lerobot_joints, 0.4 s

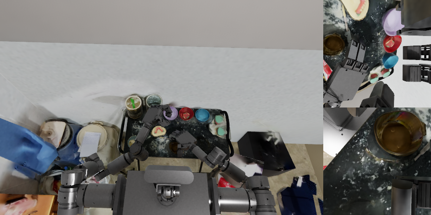R joints -92 79 -150 117 149 43 35, 361 -96 46, -23 12 -97, -97 -9 22, 122, tips -60 -29 152, -100 -166 147, -77 -188 143, -6 -90 64. L joints -113 -91 -35 95 -128 39 -100, 467 -15 261, -17 -76 -62, 98 -4 -21, 29, tips -58 89 122, -59 121 118, -36 147 125, -11 105 32. Camera -86 26 1335, 51 0 -86, 3 -100 1
{"right_j1.pos": -91.7, "right_j2.pos": 79.0, "right_j3.pos": -149.7, "right_j4.pos": 117.0, "right_j5.pos": 149.2, "right_j6.pos": 42.8, "right_j7.pos": 35.4, "right_grip.pos": 98, "right_thumb_x.pos": -59.6, "right_thumb_y.pos": -28.7, "right_thumb_z.pos": 151.7, "right_index_x.pos": -100.5, "right_index_y.pos": -166.2, "right_index_z.pos": 146.6, "right_middle_x.pos": -76.9, "right_middle_y.pos": -187.7, "right_middle_z.pos": 142.6, "right_ring_x.pos": -5.6, "right_ring_y.pos": -89.9, "right_ring_z.pos": 63.7, "left_j1.pos": -112.7, "left_j2.pos": -90.9, "left_j3.pos": -35.1, "left_j4.pos": 95.2, "left_j5.pos": -128.0, "left_j6.pos": 38.6, "left_j7.pos": -99.8, "left_grip.pos": 23, "left_thumb_x.pos": -57.6, "left_thumb_y.pos": 89.0, "left_thumb_z.pos": 122.3, "left_index_x.pos": -58.8, "left_index_y.pos": 121.0, "left_index_z.pos": 117.5, "left_middle_x.pos": -36.4, "left_middle_y.pos": 147.5, "left_middle_z.pos": 125.3, "left_ring_x.pos": -11.3, "left_ring_y.pos": 104.8, "left_ring_z.pos": 31.8}

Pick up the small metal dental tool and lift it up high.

{"right_j1.pos": -92.9, "right_j2.pos": 79.6, "right_j3.pos": -148.2, "right_j4.pos": 116.4, "right_j5.pos": 149.5, "right_j6.pos": 41.2, "right_j7.pos": 34.4, "right_grip.pos": 100, "right_thumb_x.pos": -59.6, "right_thumb_y.pos": -29.0, "right_thumb_z.pos": 151.6, "right_index_x.pos": -100.4, "right_index_y.pos": -166.2, "right_index_z.pos": 146.6, "right_middle_x.pos": -76.8, "right_middle_y.pos": -187.6, "right_middle_z.pos": 142.6, "right_ring_x.pos": -5.6, "right_ring_y.pos": -89.9, "right_ring_z.pos": 63.8, "left_j1.pos": -112.7, "left_j2.pos": -90.9, "left_j3.pos": -35.1, "left_j4.pos": 95.2, "left_j5.pos": -128.0, "left_j6.pos": 38.6, "left_j7.pos": -99.8, "left_grip.pos": 24, "left_thumb_x.pos": -57.6, "left_thumb_y.pos": 89.5, "left_thumb_z.pos": 121.8, "left_index_x.pos": -58.5, "left_index_y.pos": 120.2, "left_index_z.pos": 117.1, "left_middle_x.pos": -36.1, "left_middle_y.pos": 146.6, "left_middle_z.pos": 125.1, "left_ring_x.pos": -11.1, "left_ring_y.pos": 104.8, "left_ring_z.pos": 32.3}
